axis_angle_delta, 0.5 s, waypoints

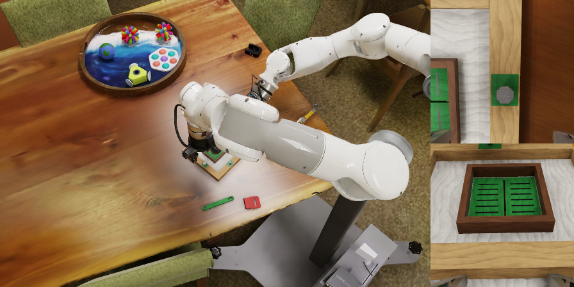R 454 130 18, -2 85 -53, 100 3 0, 43. L 452 278 64, 0 1 -100, -4 100 1, 55. Camera -33 693 1204, 36 -36 -86, -71 -70 0

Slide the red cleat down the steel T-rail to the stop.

right position: 0.0 -0.1 0.0; gripper: 4.4
left position: -0.1 0.1 0.6; rotation: -0.53 0.39 0.75 0.4; gripper: 5.8
